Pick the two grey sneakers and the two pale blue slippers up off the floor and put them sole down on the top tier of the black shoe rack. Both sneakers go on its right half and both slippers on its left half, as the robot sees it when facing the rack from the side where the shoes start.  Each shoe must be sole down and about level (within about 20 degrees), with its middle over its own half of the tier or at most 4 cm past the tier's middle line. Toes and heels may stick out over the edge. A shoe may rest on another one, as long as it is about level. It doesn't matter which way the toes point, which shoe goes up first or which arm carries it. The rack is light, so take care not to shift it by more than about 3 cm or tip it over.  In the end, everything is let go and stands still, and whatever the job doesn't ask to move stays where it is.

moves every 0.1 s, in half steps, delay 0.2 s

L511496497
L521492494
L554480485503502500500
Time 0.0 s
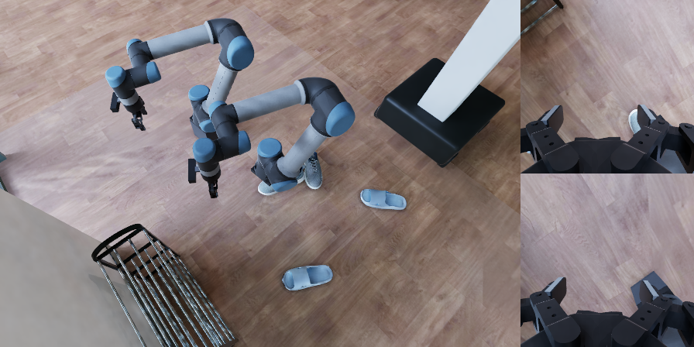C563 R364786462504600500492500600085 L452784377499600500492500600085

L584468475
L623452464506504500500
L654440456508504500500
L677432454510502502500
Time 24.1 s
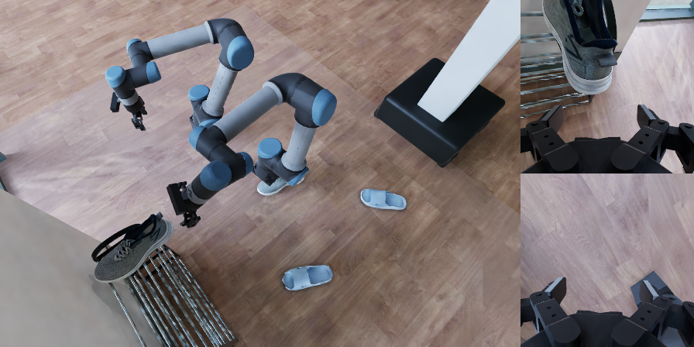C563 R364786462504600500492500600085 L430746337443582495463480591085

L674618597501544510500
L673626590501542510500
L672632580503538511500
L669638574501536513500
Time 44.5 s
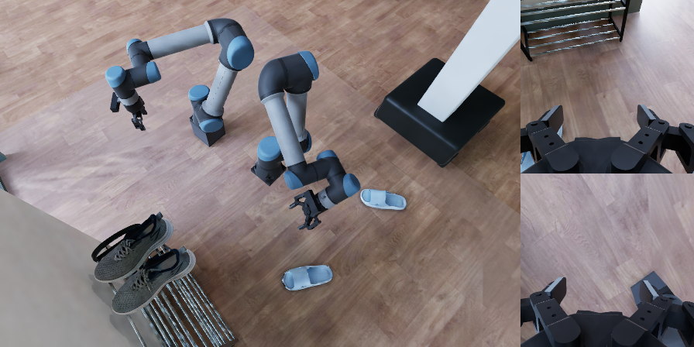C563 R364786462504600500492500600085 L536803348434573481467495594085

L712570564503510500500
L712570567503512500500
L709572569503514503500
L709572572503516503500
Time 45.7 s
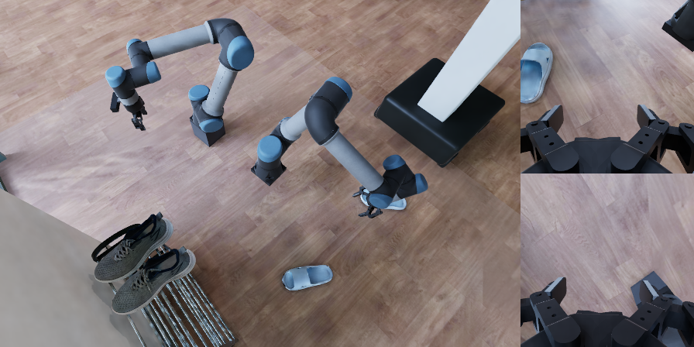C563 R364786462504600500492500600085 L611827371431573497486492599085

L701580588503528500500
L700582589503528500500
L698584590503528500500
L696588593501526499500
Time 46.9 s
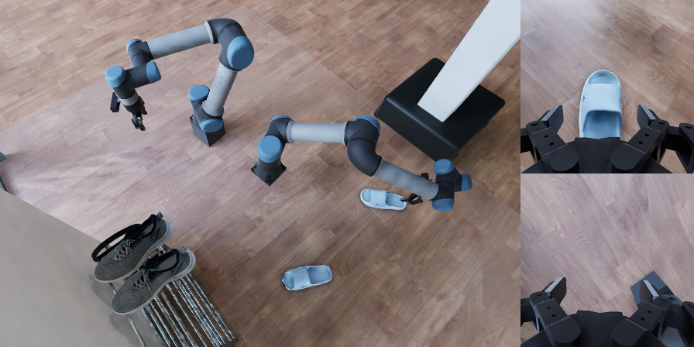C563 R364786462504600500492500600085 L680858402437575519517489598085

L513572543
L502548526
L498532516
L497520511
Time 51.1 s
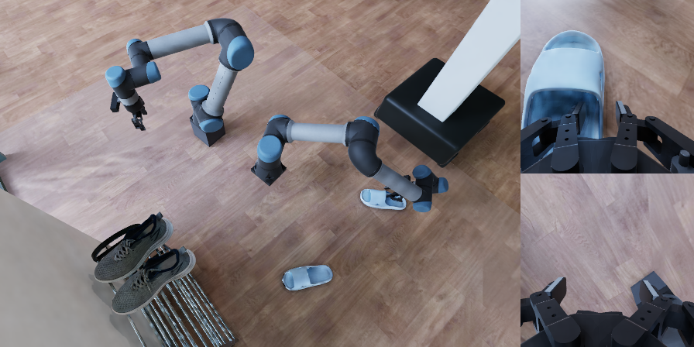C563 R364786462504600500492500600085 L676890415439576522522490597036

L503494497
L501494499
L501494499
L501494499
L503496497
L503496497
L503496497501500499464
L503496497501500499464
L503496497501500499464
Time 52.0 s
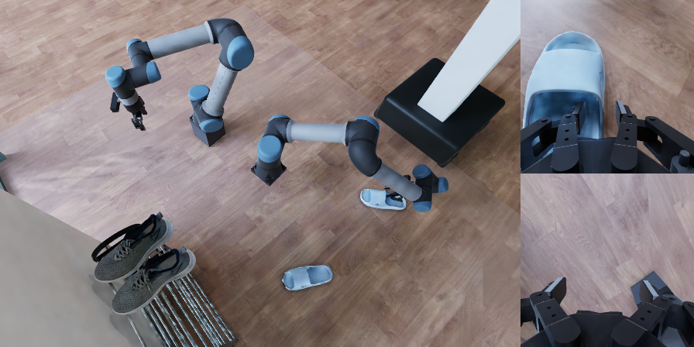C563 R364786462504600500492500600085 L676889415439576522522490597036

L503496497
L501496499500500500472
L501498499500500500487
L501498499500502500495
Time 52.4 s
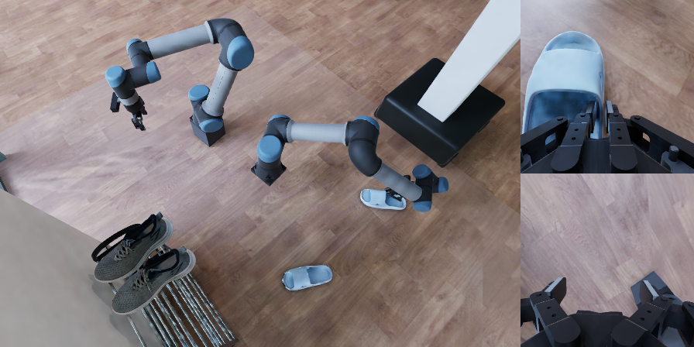C563 R364786462504600500492500600085 L676889415439576522522489597009

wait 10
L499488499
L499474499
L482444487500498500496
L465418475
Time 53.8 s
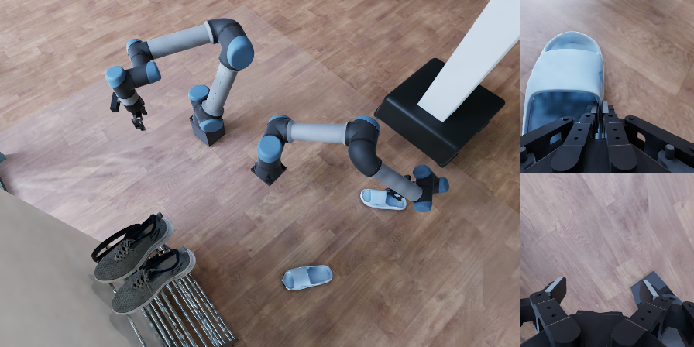C563 R364786462504600500492500600085 L676889415439576523523489597004

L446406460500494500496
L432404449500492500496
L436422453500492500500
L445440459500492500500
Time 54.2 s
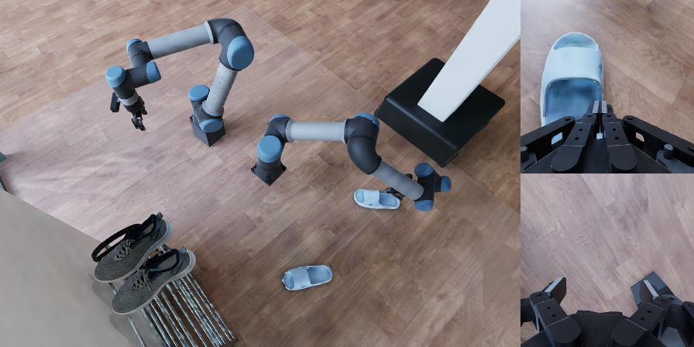C563 R364786462504600500492500600085 L673880412439576522522489597001

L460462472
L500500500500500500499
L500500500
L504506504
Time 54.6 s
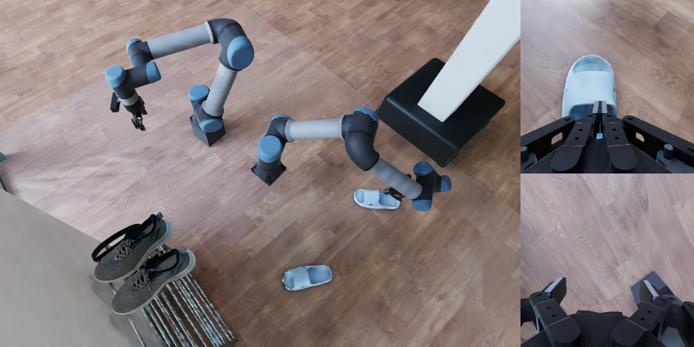C563 R364786462504600500492500600085 L667872407439577520519489598001

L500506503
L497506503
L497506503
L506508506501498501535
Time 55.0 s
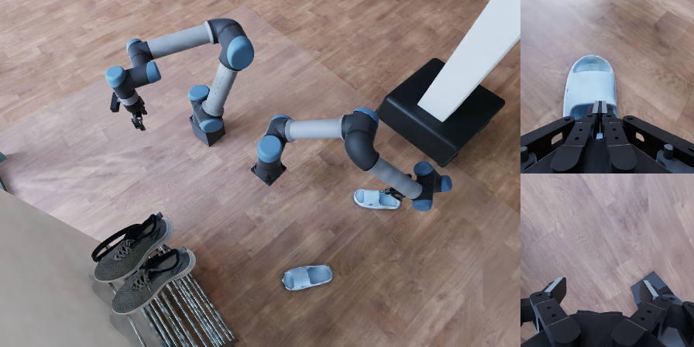C563 R364786462504600500492500600085 L668871407439577521520490597001

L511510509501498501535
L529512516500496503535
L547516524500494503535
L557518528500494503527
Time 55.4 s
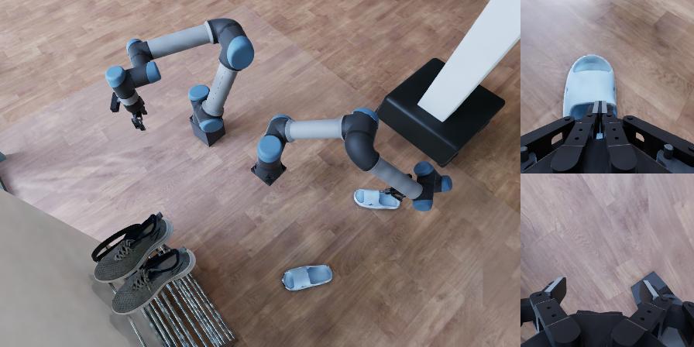C563 R364786462504600500492500600085 L668871407439577521520489597005

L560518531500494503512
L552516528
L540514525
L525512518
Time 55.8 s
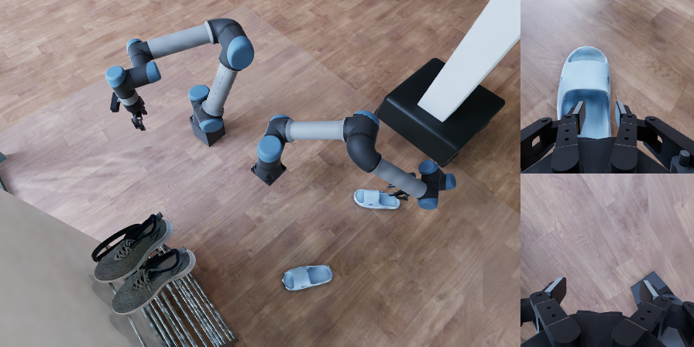C563 R364786462504600500492500600085 L674873410438576519518490598036

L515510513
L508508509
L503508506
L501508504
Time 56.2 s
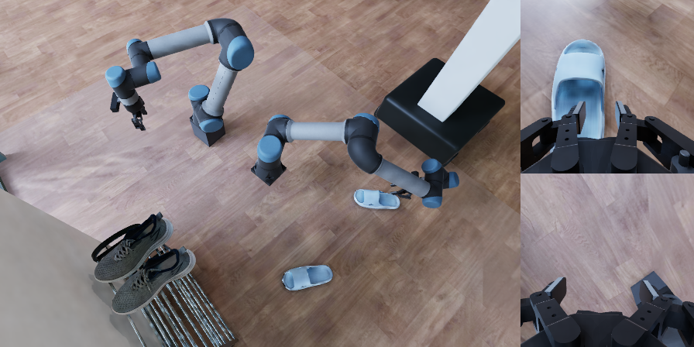C563 R364786462504600500492500600085 L678873412438576519517490598036

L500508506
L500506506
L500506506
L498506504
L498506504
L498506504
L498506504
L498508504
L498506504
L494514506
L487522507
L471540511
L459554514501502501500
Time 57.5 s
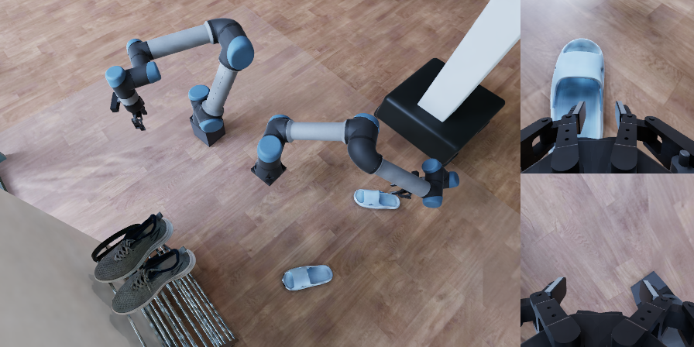C563 R364786462504600500492500600085 L679874412438576519517490598036

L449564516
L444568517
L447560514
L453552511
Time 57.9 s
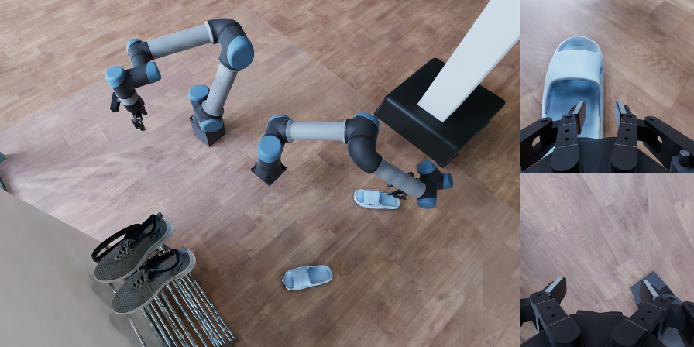C563 R364786462504600500492500600085 L674881414437575519517489598036

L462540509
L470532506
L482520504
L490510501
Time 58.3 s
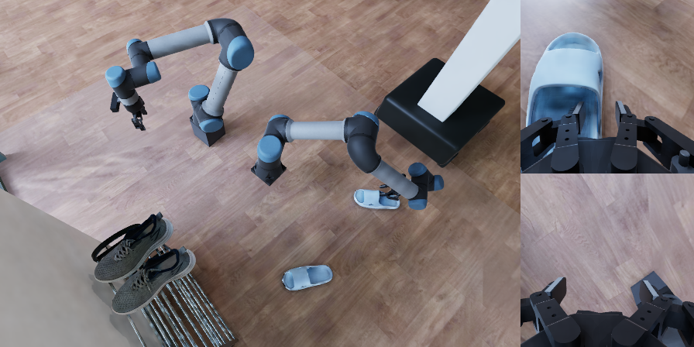C563 R364786462504600500492500600085 L668888416437575520518489598036

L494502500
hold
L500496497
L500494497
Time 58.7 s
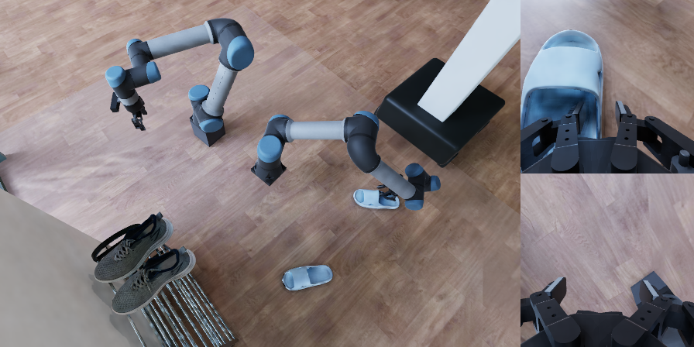C563 R364786462504600500492500600085 L666890416437575520518489598036

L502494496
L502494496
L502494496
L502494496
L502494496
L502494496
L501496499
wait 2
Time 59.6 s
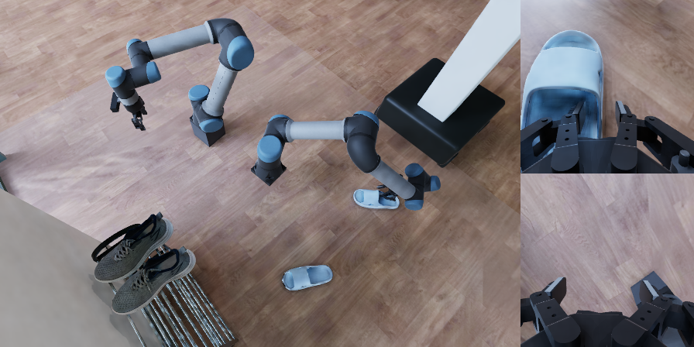C563 R364786462504600500492500600085 L666890416437575520518489598036

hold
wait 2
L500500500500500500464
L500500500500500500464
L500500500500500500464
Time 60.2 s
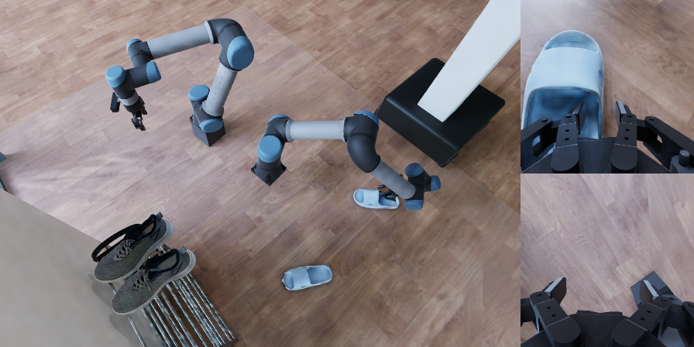C563 R364786462504600500492500600085 L666890416437575520518489598036

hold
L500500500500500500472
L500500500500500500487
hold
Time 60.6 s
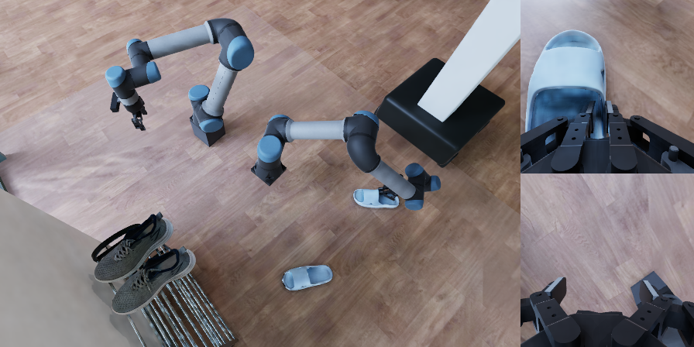C563 R364786462504600500492500600085 L666890416437575520518489598009

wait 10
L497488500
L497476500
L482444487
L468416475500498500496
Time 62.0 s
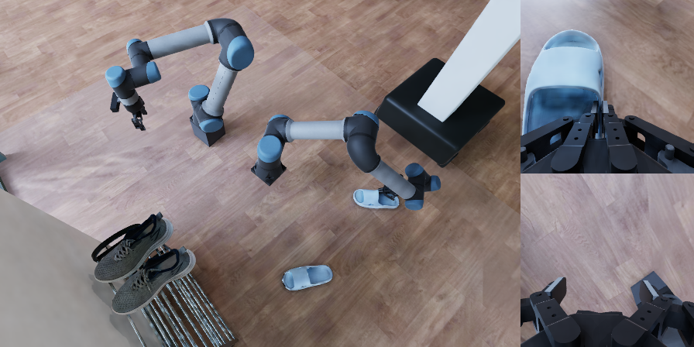C563 R364786462504600500492500600085 L666889416437575520518489598004

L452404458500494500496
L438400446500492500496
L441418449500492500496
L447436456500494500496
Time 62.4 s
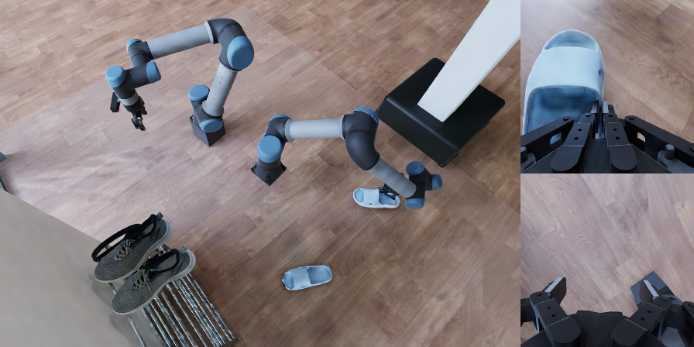C563 R364786462504600500492500600085 L663881414437576519517489598004

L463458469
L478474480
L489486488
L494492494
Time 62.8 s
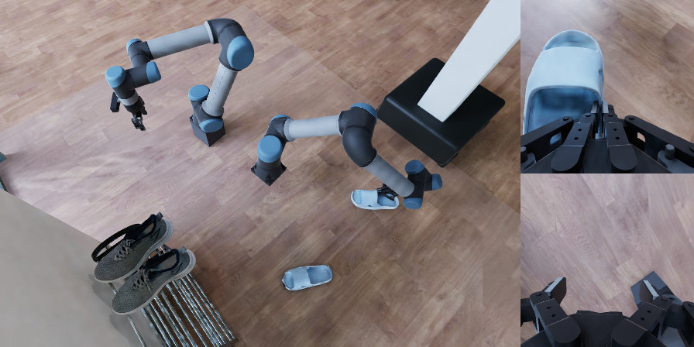C563 R364786462504600500492500600085 L657873408437576518515489598004

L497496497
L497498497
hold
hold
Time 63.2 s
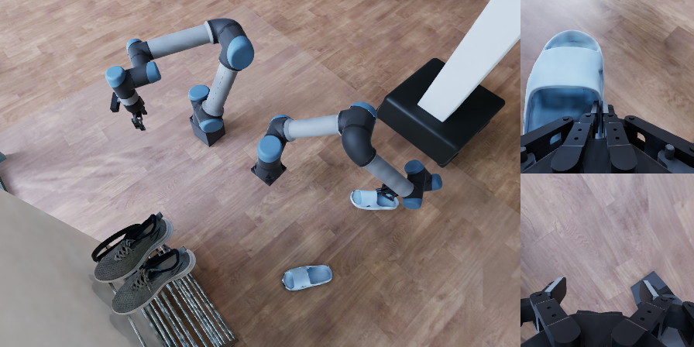C563 R364786462504600500492500600085 L656872407437576517514489598004

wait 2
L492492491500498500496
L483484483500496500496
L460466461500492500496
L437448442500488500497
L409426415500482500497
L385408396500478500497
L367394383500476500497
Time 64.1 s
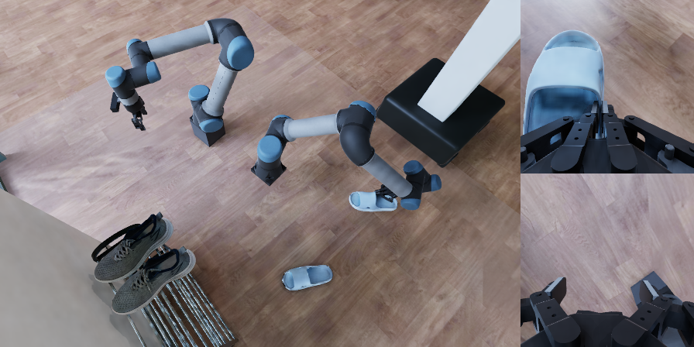C563 R364786462504600500492500600085 L652868403436576516511489599003

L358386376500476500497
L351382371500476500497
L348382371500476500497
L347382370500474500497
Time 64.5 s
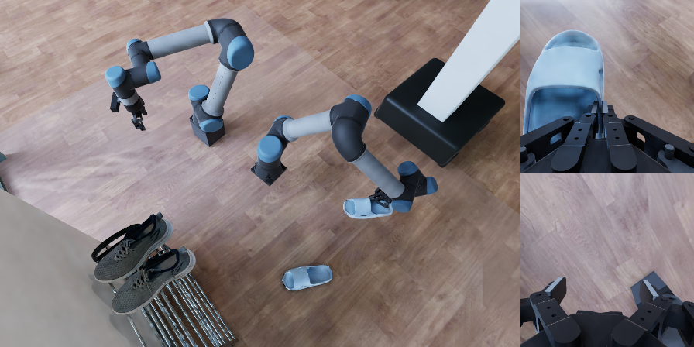C563 R364786462504600500492500600085 L637856390435576509502489599003

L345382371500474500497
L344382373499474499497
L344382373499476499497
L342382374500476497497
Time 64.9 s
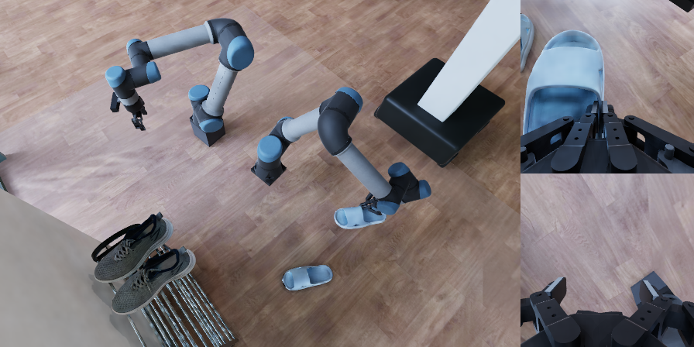C563 R364786462504600500492500600085 L619842374435576503491489599003

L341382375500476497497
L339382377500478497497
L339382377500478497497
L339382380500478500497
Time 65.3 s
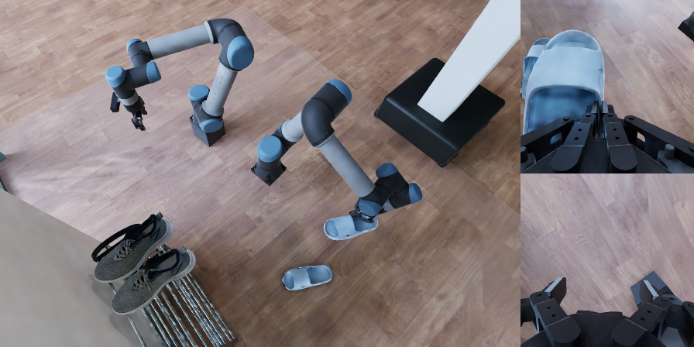C563 R364786462504600500492500600085 L600827358436577496481490598003

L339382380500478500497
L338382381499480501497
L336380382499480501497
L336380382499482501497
